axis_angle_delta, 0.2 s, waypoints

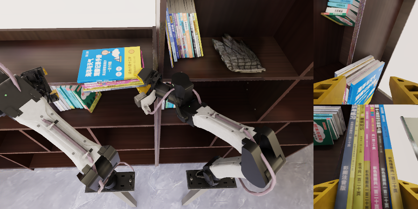R 297 81 35, 50 86 1, -3 1 100, 64. L 225 362 111, 81 9 -58, 54 26 80, 52. Camera -166 19 549, 56 -1 -83, -3 -100 0

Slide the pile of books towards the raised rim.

right position: 0.4 -0.2 0.1; rotation: -0.16 -0.17 -0.97 1.1; gripper: 2.3
left position: 0.0 0.0 0.0; gripper: 5.1
